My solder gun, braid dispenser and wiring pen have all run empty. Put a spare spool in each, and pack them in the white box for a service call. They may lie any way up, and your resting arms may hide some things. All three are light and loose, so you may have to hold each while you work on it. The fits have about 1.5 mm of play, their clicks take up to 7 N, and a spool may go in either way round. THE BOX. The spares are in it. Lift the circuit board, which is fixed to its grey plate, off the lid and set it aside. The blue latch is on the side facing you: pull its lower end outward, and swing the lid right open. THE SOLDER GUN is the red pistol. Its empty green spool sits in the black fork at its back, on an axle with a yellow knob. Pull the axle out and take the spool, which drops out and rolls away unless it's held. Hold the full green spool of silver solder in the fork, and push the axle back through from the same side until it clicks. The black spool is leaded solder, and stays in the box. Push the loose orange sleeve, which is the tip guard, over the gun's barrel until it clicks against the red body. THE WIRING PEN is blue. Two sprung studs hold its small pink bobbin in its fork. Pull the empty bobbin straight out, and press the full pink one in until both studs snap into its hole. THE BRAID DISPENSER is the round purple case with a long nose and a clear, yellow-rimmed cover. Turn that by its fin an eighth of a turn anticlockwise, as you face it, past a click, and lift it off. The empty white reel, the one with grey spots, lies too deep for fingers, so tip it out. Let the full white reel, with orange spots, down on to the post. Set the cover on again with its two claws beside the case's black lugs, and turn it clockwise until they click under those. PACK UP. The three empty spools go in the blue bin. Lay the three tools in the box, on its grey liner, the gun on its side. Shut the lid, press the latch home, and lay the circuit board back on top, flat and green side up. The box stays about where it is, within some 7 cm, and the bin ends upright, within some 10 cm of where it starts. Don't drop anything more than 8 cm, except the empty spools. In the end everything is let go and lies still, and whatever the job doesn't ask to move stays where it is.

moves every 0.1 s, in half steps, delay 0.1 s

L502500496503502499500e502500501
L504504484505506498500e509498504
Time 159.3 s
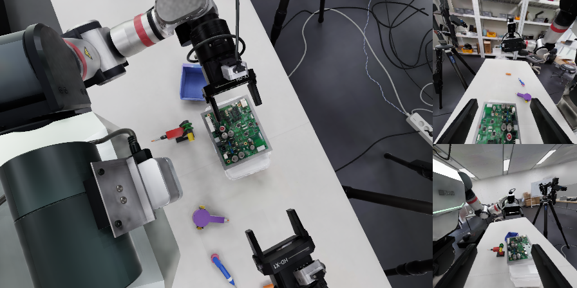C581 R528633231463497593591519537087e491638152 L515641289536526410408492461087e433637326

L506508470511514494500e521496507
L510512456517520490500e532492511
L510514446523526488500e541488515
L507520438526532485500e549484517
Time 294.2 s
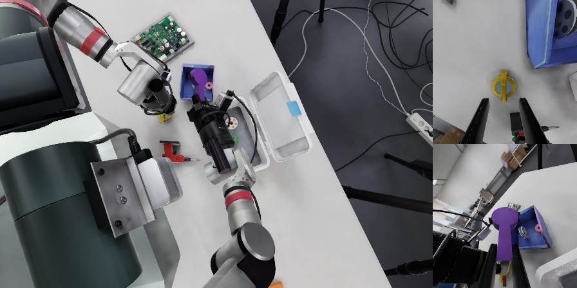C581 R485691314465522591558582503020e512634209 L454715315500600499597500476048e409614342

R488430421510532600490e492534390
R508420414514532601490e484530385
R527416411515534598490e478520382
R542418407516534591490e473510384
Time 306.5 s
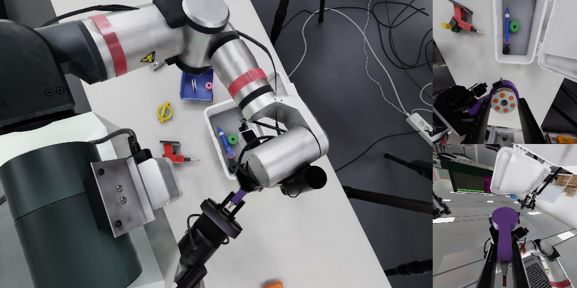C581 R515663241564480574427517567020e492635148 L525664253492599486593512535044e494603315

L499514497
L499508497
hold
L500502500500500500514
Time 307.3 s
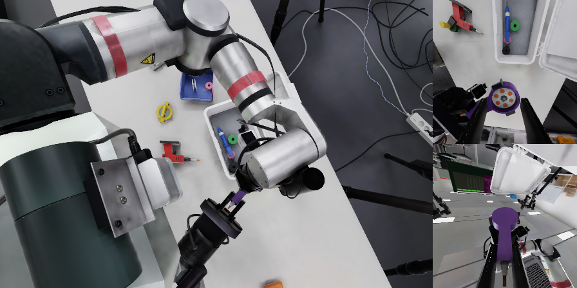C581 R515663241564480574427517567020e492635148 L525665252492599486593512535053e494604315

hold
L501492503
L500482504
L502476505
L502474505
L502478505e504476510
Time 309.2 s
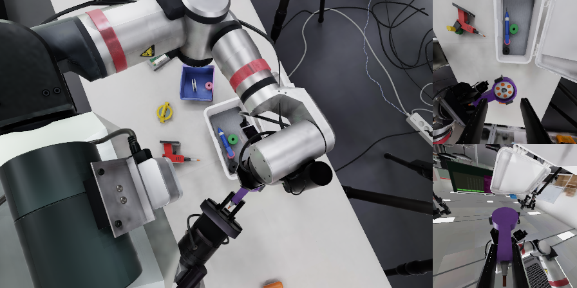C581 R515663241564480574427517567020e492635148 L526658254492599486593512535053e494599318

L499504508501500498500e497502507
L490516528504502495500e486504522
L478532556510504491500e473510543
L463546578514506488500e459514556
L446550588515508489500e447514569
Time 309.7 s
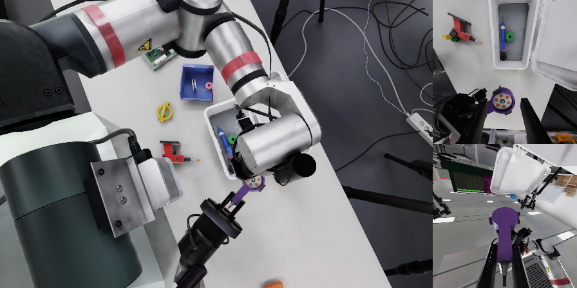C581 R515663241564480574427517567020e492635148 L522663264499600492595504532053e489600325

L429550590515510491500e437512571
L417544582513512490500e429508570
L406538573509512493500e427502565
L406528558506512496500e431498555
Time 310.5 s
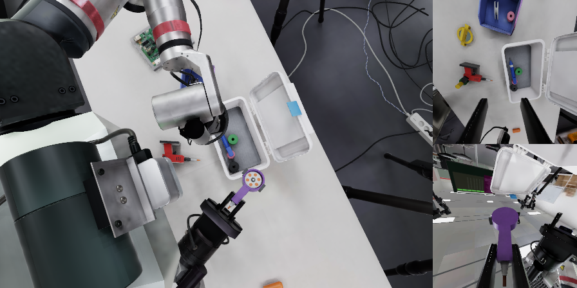C581 R515663241564480574427517567020e492635148 L493673288508600503598492518053e467600346

L495502502
L496504498
L498502499
hold
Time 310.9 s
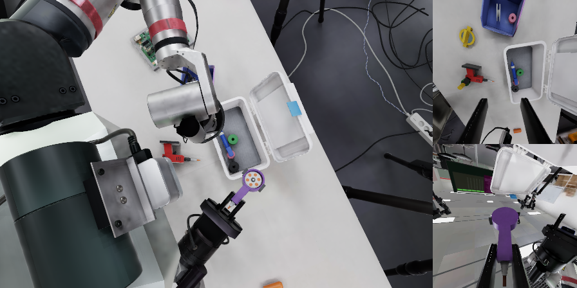C581 R515663241564480574427517567020e492635148 L492673288508600504598492518053e465600347

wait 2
L497512503500502500500e493504501
L489542515497506501500e476508510
L477578538497510503500e454512517
L455606561500514504500e437514521
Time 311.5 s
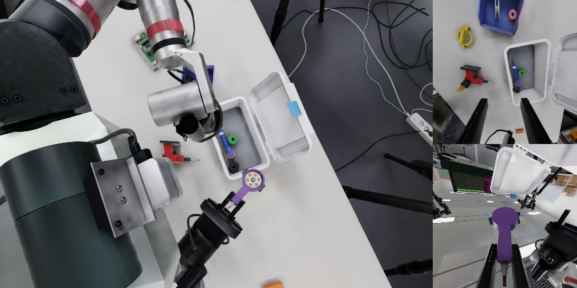C581 R515663241564480574427517567020e492635148 L491682291508600501599492513053e460601348

L424622576503522503500e424512520
L392624585504530506500e418506520
L368610585504534510500e419500516
L360586573502536512500e429494513
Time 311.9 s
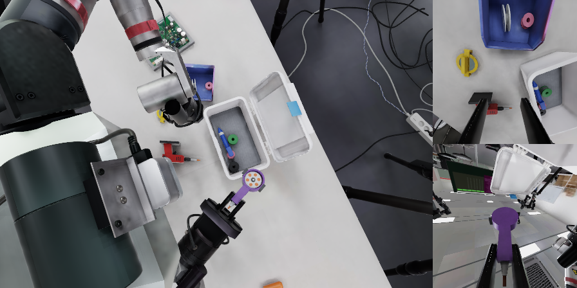C581 R515663241564480574427517567020e492635148 L471706307505600501599495491053e446603352

L374560555500532511500e444492509
L416532534501520507500e465494505
L468512515501506503500e487498501
L494502504
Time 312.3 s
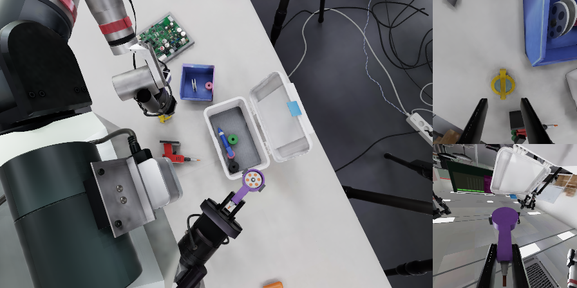C581 R515663241564480574427517567020e492635148 L454714314500600500597500475053e437602353

hold
hold
hold
hold
L502508501500500500472
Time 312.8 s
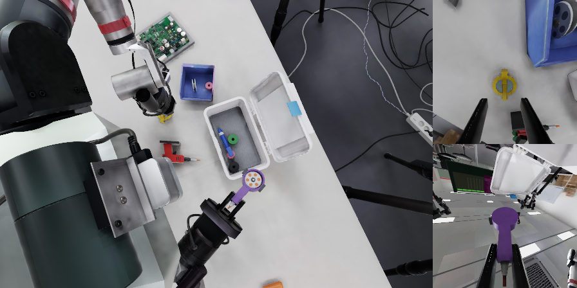C581 R515663241564480574427517567020e492635148 L454714315500600500597500475053e437602353

L502514501500500500472
L501516498500500500484
L501518498
L503522499
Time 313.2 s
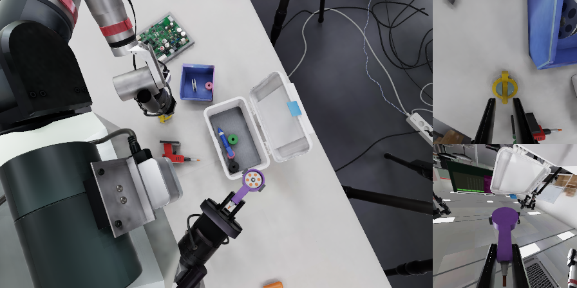C581 R515663241564480574427517567020e492635148 L454717315500600501597500476026e437604353

L502524501
L501514498
L501514498
L501518498
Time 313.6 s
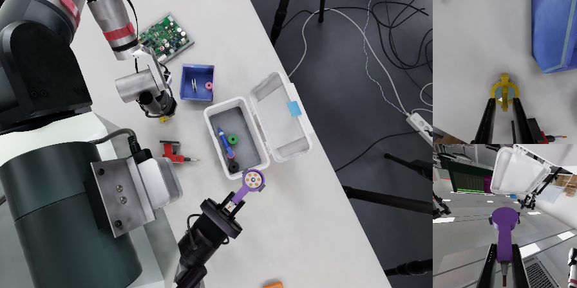C581 R515663241564480574427517567020e492635148 L454721315500600500597500476026e438607351

L500516500
L500512500
L501512498
L501508498500500500474
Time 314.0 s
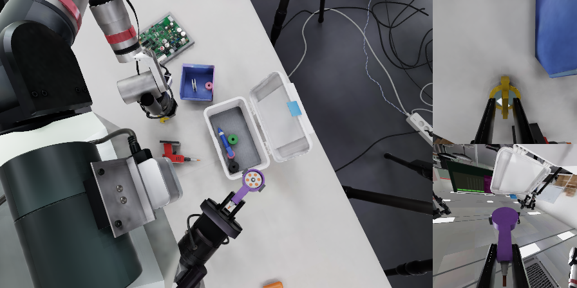C581 R515663241564480574427517567020e492635148 L454724315500600501597500476026e438608351

L501502498500500500474
L500500500500500500488
L500500500500500500493
L502500501500500500493
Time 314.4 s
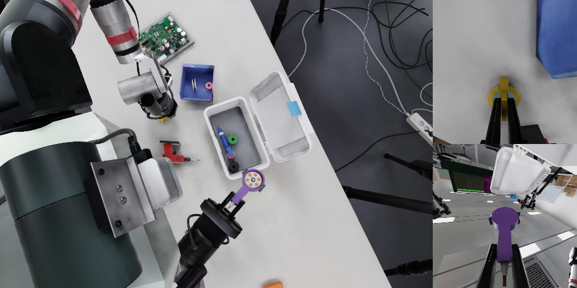C581 R515663241564480574427517567020e492635148 L454724315500600501597500476008e438608351

L503500499500500500493
L501490498
L500480500
L501476503
L503476503
L504476502
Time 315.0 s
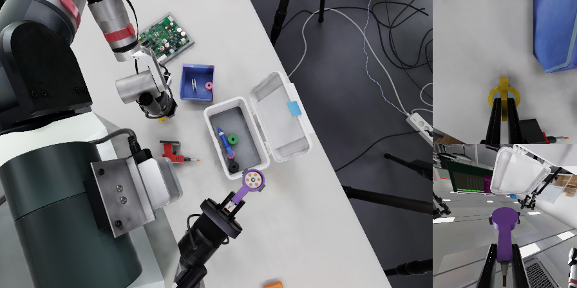C581 R515663241564480574427517567020e492635148 L454720314500600500597500476008e438606352

L503476503
L501484503
L501494503
hold
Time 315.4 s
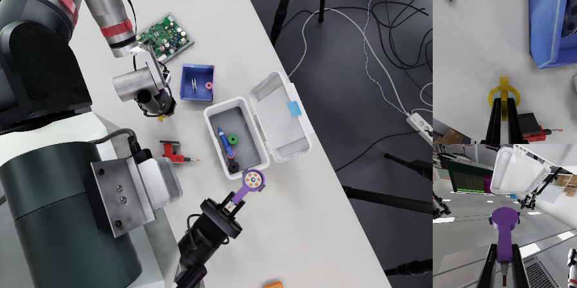C581 R515663241564480574427517567020e493635148 L453717314500600500597500476008e437604353

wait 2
R466522518492480494490e509500504
R387582546469440480490e522504514
R331638539450412470490e534506523
R362624507456428475490e529504519
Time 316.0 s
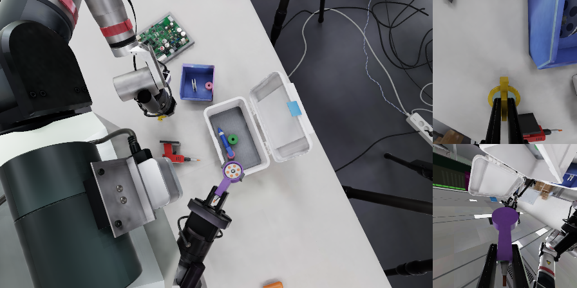C581 R494679247529492595412537530020e495635150 L454717315500600500597500476008e437604353

R444558494481468488490e514500508
R492510499497494497490
hold
hold
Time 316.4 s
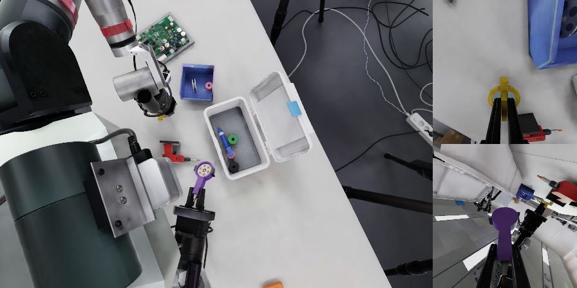C581 R486686246515499599411543514020e497636152 L454717315500600500597500476008e438603353

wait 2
L520488484497506497493e508496501
L561454448489522485493e526482505
L598414407479538472493e542466509
L603388390475548466493e546456509
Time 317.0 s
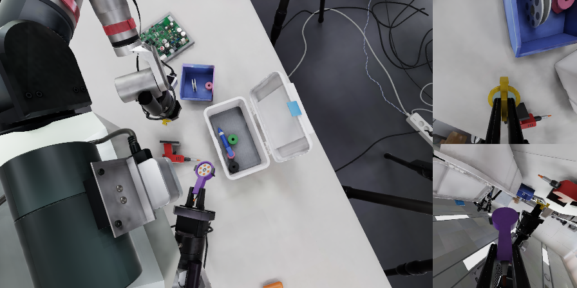C581 R486686246515499599411543514020e497636152 L465707304510599492592488462008e442600353

L580388397478544469493e541458506
L546422433487530479493e527472503
L516466472495512491493e511488500
L502494494
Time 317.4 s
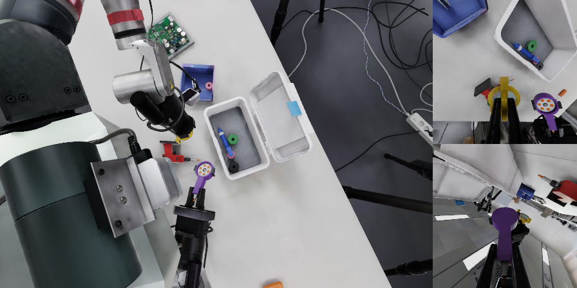C581 R486686246515499599411543514020e497636152 L476691290521595478578470445008e448594354

hold
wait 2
L528490449491522485493e521516492
L573462353476564455493e554546475
L574446329470572448493e559550468
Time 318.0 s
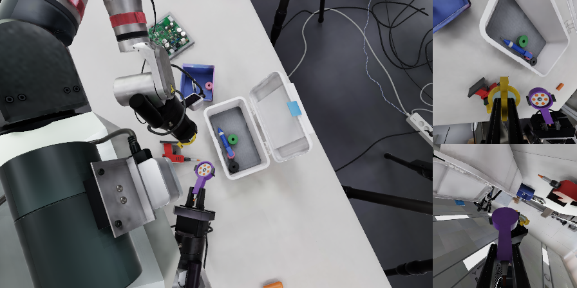C581 R486686246515499599411543514020e497636152 L483688276529589465558455433008e451596353

L535466408483536473493e529526482
L507494483498506495493
hold
hold
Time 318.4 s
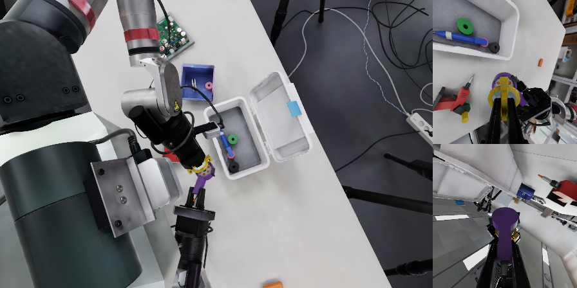C581 R486686246515499599411543514020e497636152 L488684265533583455542444428008e457601350

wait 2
L503506497
L507510494
L504508495
L504508495
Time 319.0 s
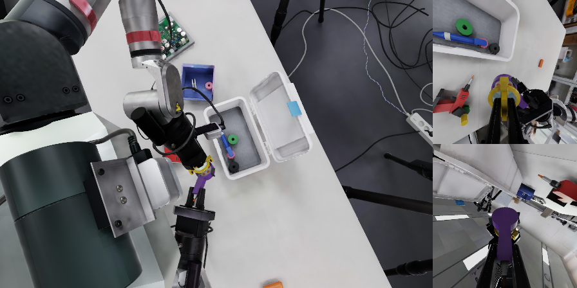C581 R486686246515499599411543514020e497636152 L489685264533583455542444428008e457603349

L504510495e490514498
L504510495e488516497
L501506498
L503504499
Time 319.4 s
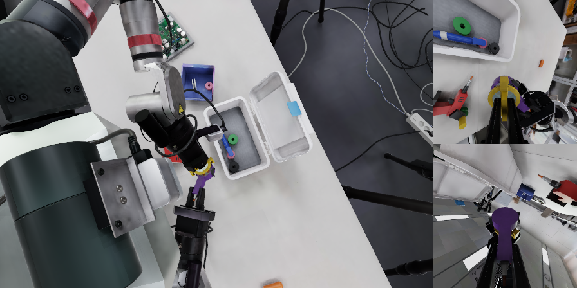C581 R486686246515499599411543514020e497636152 L489687263533583455542444429008e457605348

L502506496
L502508494
L502506496
L502504496
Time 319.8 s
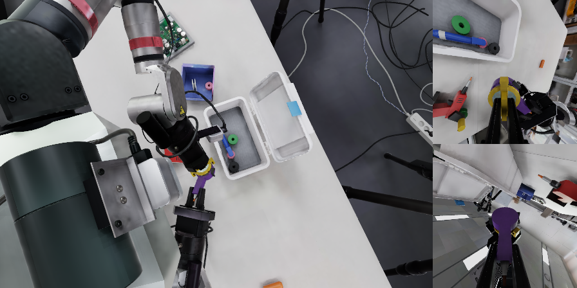C581 R486686246515499599411543514020e497636152 L490688263533583455542444429008e457606348

L502504496
L503506497
L503506497
L503506497e492510499
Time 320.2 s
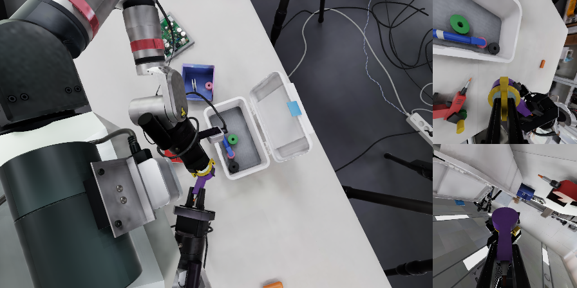C581 R486686246515499599411543514020e497636152 L490689262533583455542444428008e457607347

L503506497e492512499
L502506496
L502506496
L501504498
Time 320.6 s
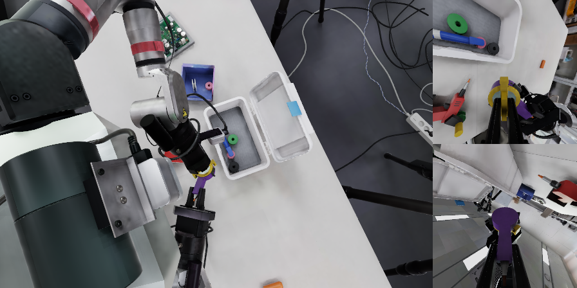C581 R487686246515499599411543514020e497636152 L491690261533583455542444429008e457609347

hold
L500500500506514492493
L500500500511528485493
L500500500511532483493
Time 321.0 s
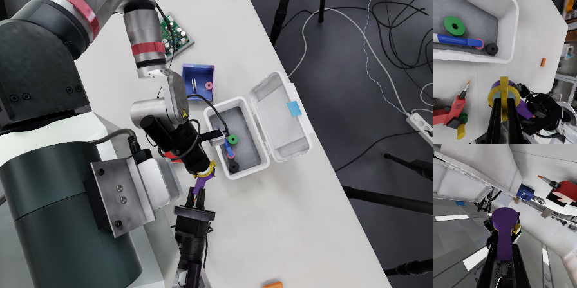C581 R486686246515499599411543514020e497636152 L491690261533583454532445423008e458608346

L500500500512532481493
L500500500512532481493
L501500503513532484493
L501502503513532484493e502498501
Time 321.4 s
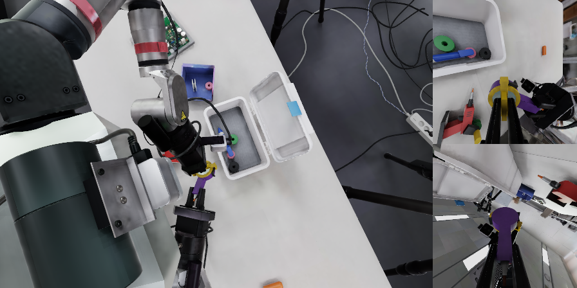C581 R486686246515499599411543514020e497636152 L491690261533583454505450414008e461606346

L500500500512532481493e493504501
L499500502511528483493
L499500502511530483493
L499500502513530484493
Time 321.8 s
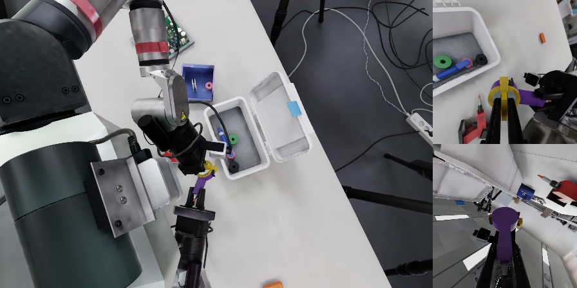C581 R486686246515499599411543514020e497636152 L491690261533582454482458411008e462606346

L500502500513530484493e500500500
L500500500507518490493e493506501
hold
hold
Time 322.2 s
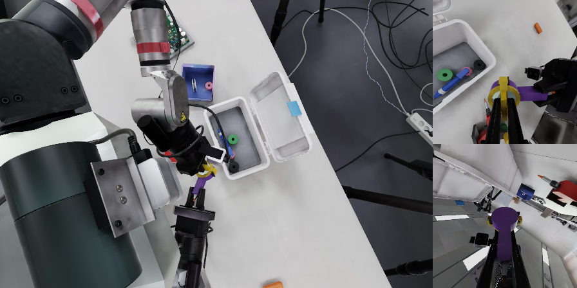C581 R487686246516499599411543514020e497636152 L491690261533582454464466413008e462605346

hold
hold
R500502500500500500519
R500502500500500500519
R500500500500500500515
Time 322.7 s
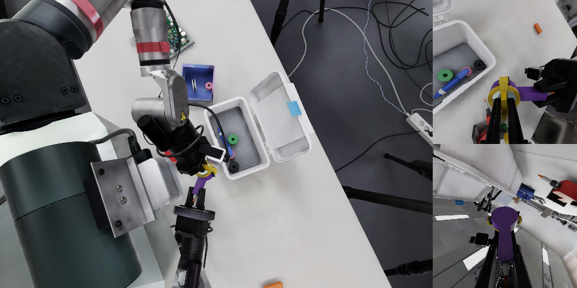C581 R486686247515499599411543515036e497636152 L491690261533582454464466413008e462605346

hold
hold
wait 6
R496502474e504492491
R488502425e505480474
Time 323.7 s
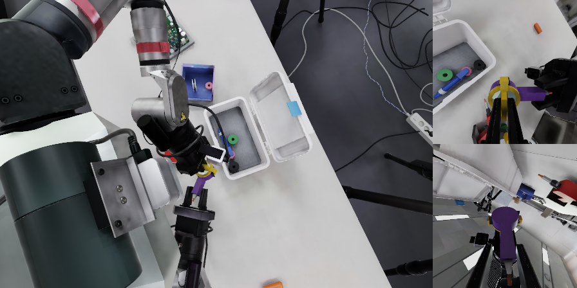C581 R486686245516498599411543515037e498635151 L491690261533582454464466413008e462605346

R488504415e506478470
R491504455e503488484
R497500492
hold
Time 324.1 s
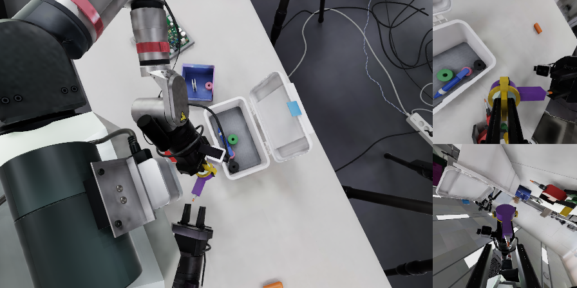C581 R485686234515499599411543514037e498633148 L491690261533582454464466413008e462605346

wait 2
L504498500499502497493e502498501
L512488497497508492493e500492504
L527472492494516482493e499484508
L540456489492524473493e497476512
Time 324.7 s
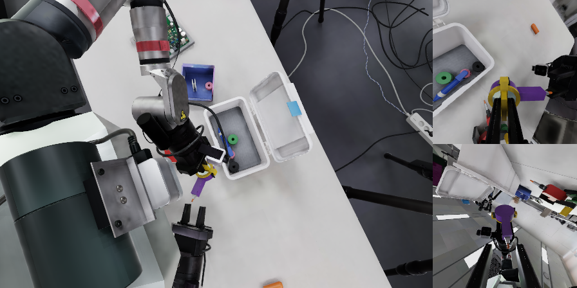C581 R485686234515499599411543514037e498633148 L492688260535579450457466417008e462603347

L542444487490530467493e494470515
L540434489490536461493e491464516
L533428490492542457493e490460518
L521426492495548456493e489456517
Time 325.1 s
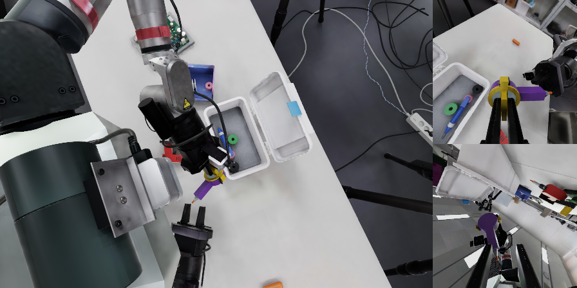C581 R485686234515499599411543514037e498633148 L499675257538565434428476435008e460597350

L510426496497552455493e487454516
L497430501500554454493e483454515
L485438509502556455493e481456514
L476450516505554458493e480458511
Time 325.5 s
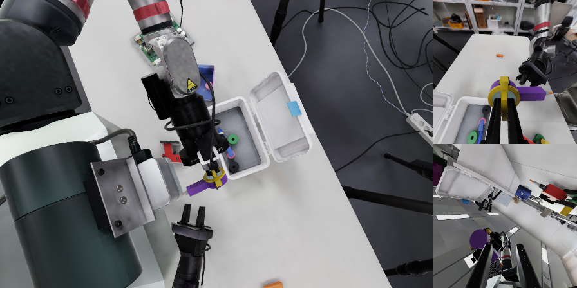C581 R485686234515499599411543514037e498633148 L497660257526553419404503471008e457588353

L474460521509550463493e481460509
L470470524511548468493e482464507
L471478527509542473493e482470506
L476484527509534480493e485476505
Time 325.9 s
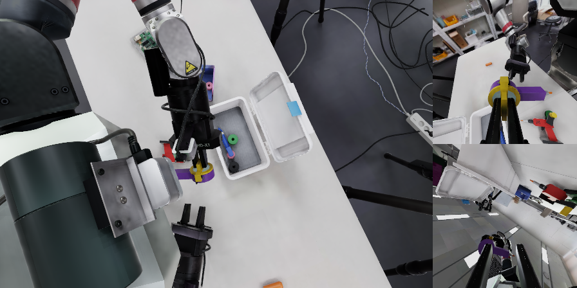C581 R485686234515499599411543514037e498633148 L491655261511554416403525503008e453581355

L482490523508524486493e488482503
L492494514504514491493e493488501
L498496504502504494493e497494501
hold
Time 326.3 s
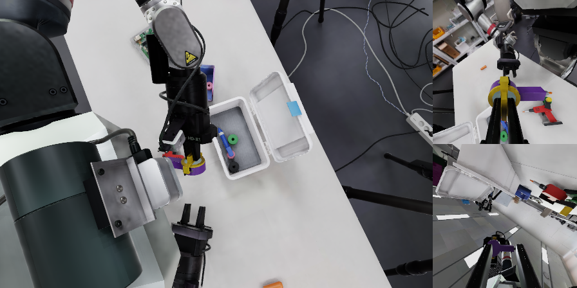C581 R485686234515499599411543514037e498633148 L487653265503557418407533519008e451578355

hold
hold
hold
L503504499501504498493e507504499
L505518498504514495493e522512494
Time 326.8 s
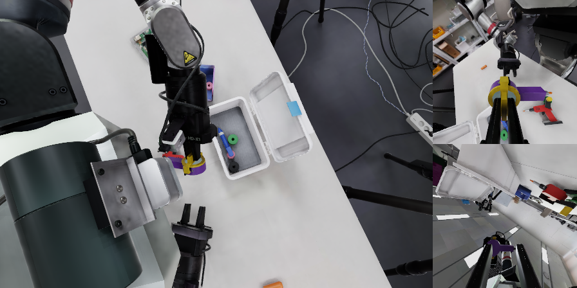C581 R485686234515499599411543514037e498633148 L487653265503557418408533519008e453579355

L510536498509526489493e541522489
L516554498516536483493e559528479
L523570501522546479493e574532468
L533582503527554477493e585536458
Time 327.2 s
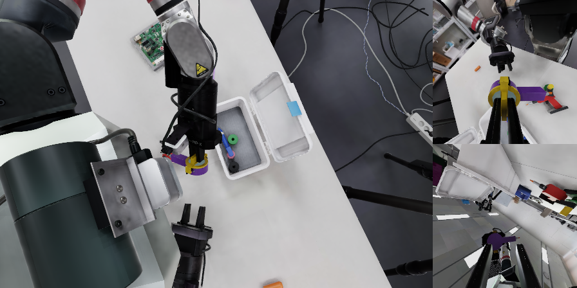C581 R485686234515499599411543514037e498633148 L490665265490567426420539546008e463583350

L545590506533558473493e593538444
L559590510538558471493e592534432
L573586513541558470493e589532423
L587576511543554470493e582528413
